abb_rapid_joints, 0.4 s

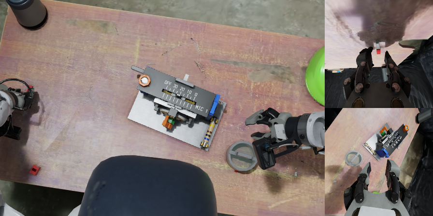R joints 39 -14 -56 -108 -93 -38 -36, 329 -231 244, 0 69 -73, 78 46 43, 43. L joints -14 -52 92 -87 135 5 -16, 355 456 35, 35 -3 -94, 12 99 1, 30. Camera 181 -15 1303, 15 2 -99, 15 -99 0
T_ROB_R: MoveAbsJ [38.7,-14.1,-56.2,-107.6,-93.5,-37.8,-36.3], vmax, fine, tool0;
T_ROB_R: g_MoveTo 42.6;
T_ROB_L: MoveAbsJ [-13.7,-52.1,92.2,-86.9,135.5,5.2,-16.2], vmax, fine, tool0;
T_ROB_L: g_MoveTo 30.1;

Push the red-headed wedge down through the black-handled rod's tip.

T_ROB_R: g_MoveTo 41.4;
T_ROB_L: MoveAbsJ [-10.3,-52.9,90.3,-83.6,134.7,5.7,-15.8], vmax, fine, tool0;
T_ROB_L: g_MoveTo 29.1;
